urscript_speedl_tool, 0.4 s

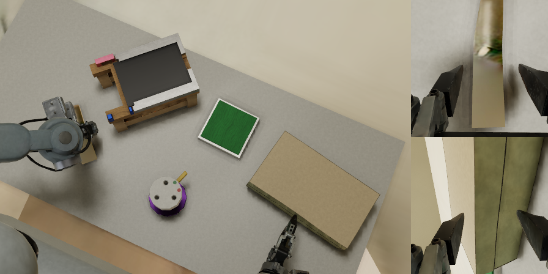R 205 1283 104, 39 42 82, -18 91 -38, 59. L -328 1333 344, -10 95 29, 94 -1 34, 59. Camera 1380, 0 97 24, 100 0 0

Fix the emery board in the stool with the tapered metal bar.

speedl(in_tool([0.000, 0.000, 0.000, 0.00, 0.00, 0.00]), a=5) # right
rq_move(105) # right
speedl(in_tool([-0.009, -0.003, 0.026, 0.00, 0.01, -0.02]), a=5) # left
rq_move(241) # left
